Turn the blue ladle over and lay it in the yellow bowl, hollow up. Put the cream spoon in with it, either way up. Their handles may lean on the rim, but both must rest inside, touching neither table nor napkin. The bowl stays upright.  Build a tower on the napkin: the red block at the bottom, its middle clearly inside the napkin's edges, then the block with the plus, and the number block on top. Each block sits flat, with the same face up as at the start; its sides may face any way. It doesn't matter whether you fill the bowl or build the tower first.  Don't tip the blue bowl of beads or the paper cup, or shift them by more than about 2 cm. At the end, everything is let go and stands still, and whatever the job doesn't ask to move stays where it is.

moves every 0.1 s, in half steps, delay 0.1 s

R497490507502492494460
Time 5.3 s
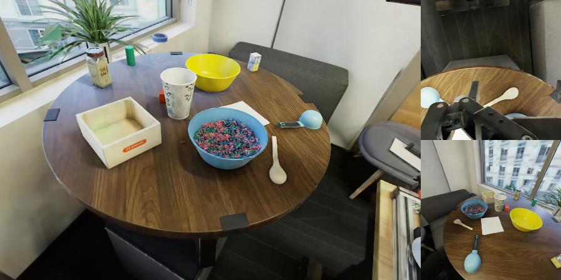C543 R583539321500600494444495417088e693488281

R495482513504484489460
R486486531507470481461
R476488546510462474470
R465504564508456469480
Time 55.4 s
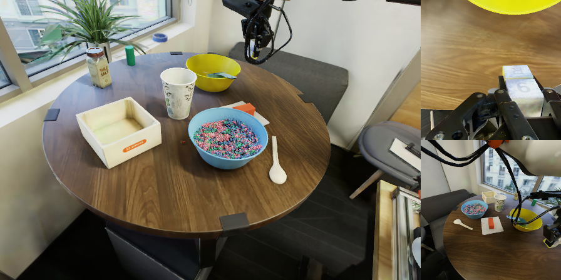C543 R545578444509599507447499585030e617504349

R504478418
R497474409
R496476426
R493474422
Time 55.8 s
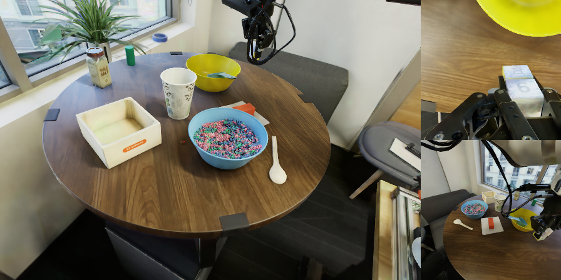C543 R544575432510599506448500586030e620497342

R492474420
R489474412
R492480431
R492480426
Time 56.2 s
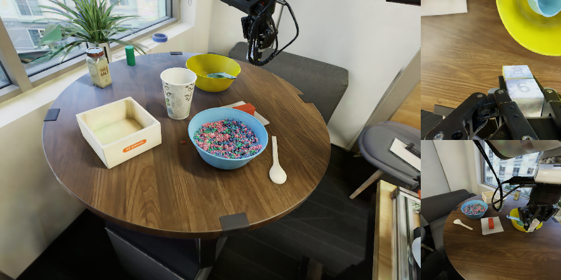C543 R541571421510599505449501586030e622493336

R491480424501502498490
R488478414
R490482432
R488484425
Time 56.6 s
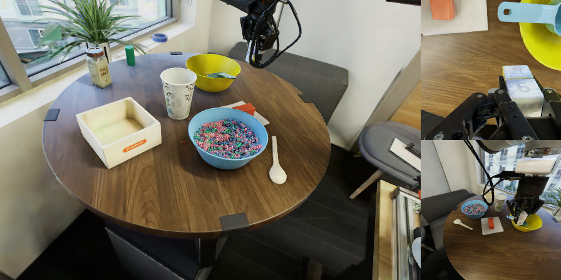C543 R539569410510599505449501586030e624489331

R488486420
R485486411
R489488429
R488492425503502497490
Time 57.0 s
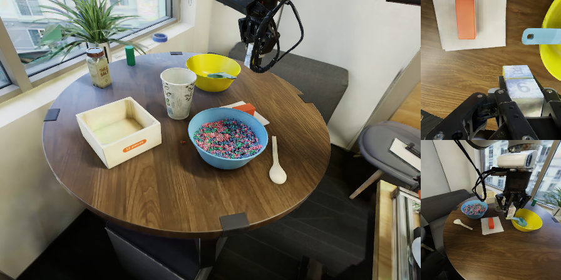C543 R536568400510599505449501586030e626487327

R489496427
R488500427
R487500433
R490508447
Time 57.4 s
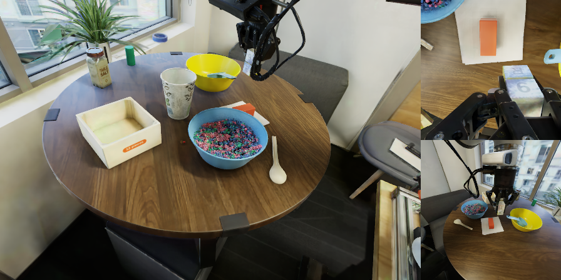C543 R534568389511599504450502587030e628485323

R493516463
R494520476
R496518483504502500490
R494514487
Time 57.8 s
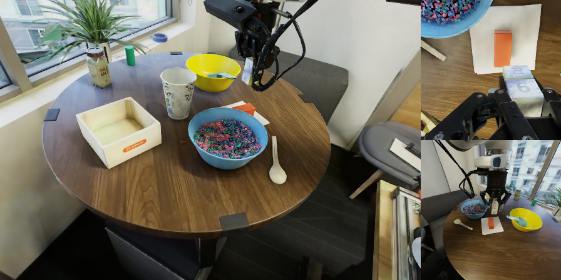C543 R534571384511599504451502587030e628484321

R492510486
R492508486
R491508486
R492506488
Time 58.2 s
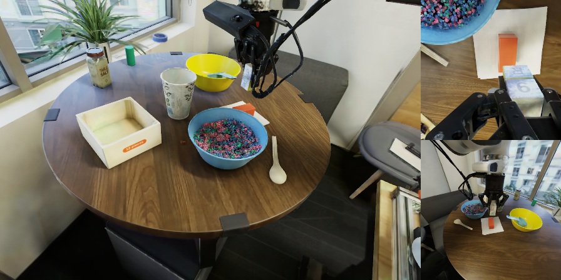C543 R533574381511599504451502587030e628484321

R492502493
R493498497
R494494500
R494492500
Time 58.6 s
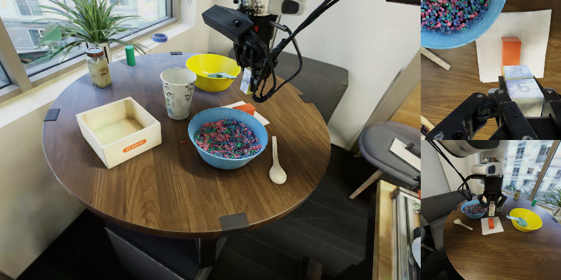C543 R533575381511599504451502587030e628484320

R496492500
R497494503
R499498504
R500500504
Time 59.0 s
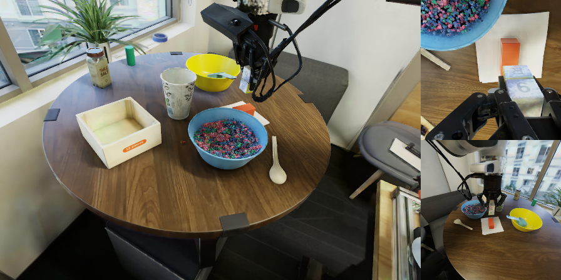C543 R533574380511599506451501587030e629484320

R500502504
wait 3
R503518503
R506534507
R507548505
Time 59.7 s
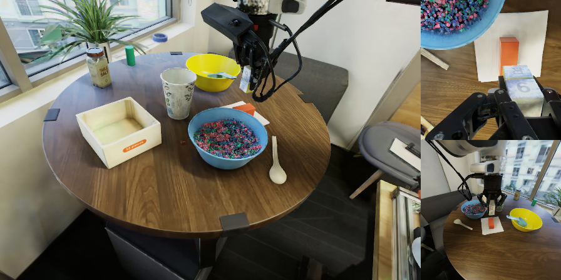C543 R533575381511599506451500587030e628484320

R505554504
R501550503
R499534502
R499528502
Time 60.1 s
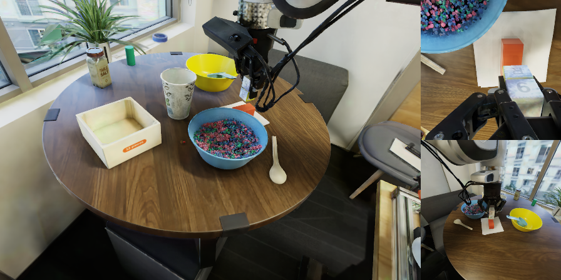C543 R534582381511599506451500587030e628484321

R497522503
R497524503
R497524503
R499526504
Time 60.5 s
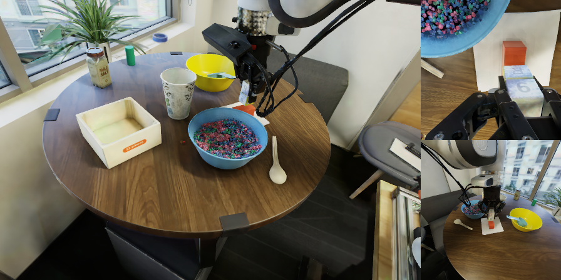C543 R534584381511599506451500587030e627484321

R499526504
R499522504
R499516504
R496510505
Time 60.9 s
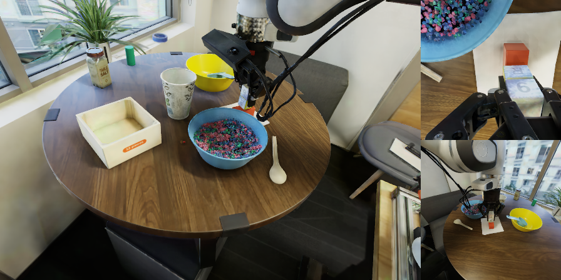C543 R534587381511599506451500587030e627485321

R496506505
R496506505
R496506505500500500531
R497504503500500500531
